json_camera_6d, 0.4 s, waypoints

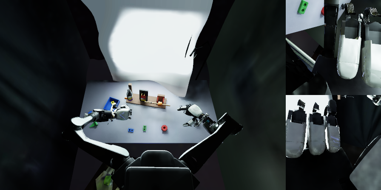R 288 161 1172, -93 32 19, 28 93 -23, 94, tips 37 138 74, 41 13 82, 22 79 11, 36 77 -2, 48 77 -19. L -147 116 1225, 3 2 100, 99 10 -3, 42, tips 19 -107 82, 20 -38 84, 16 -73 18, 32 -72 8, 49 -71 -4. Camera 1248, 0 -51 -86
{"right": {"position": [0.288, 0.161, 1.172], "rotation": [0.255, 0.162, 0.953, 0.278, 0.932, -0.232], "gripper": 0.094, "thumb": [0.037, 0.138, 0.074], "index": [0.041, 0.013, 0.082], "middle": [0.022, 0.079, 0.011], "ring": [0.036, 0.077, -0.002], "little": [0.048, 0.077, -0.019]}, "left": {"position": [-0.147, 0.116, 1.225], "rotation": [0.097, -0.995, 0.021, 0.995, 0.096, -0.032], "gripper": 0.042, "thumb": [0.019, -0.107, 0.082], "index": [0.020, -0.038, 0.084], "middle": [0.016, -0.073, 0.018], "ring": [0.032, -0.072, 0.008], "little": [0.049, -0.071, -0.004]}}

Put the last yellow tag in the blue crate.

{"right": {"position": [0.288, 0.161, 1.172], "rotation": [0.255, 0.162, 0.953, 0.278, 0.932, -0.232], "gripper": 0.094, "thumb": [0.037, 0.138, 0.074], "index": [0.041, 0.013, 0.082], "middle": [0.022, 0.079, 0.011], "ring": [0.036, 0.077, -0.002], "little": [0.048, 0.077, -0.019]}, "left": {"position": [-0.240, 0.041, 1.284], "rotation": [-0.074, -0.983, 0.169, 0.997, -0.067, 0.051], "gripper": 0.033, "thumb": [0.019, -0.107, 0.082], "index": [0.020, -0.038, 0.084], "middle": [0.016, -0.073, 0.018], "ring": [0.032, -0.072, 0.008], "little": [0.049, -0.071, -0.004]}}
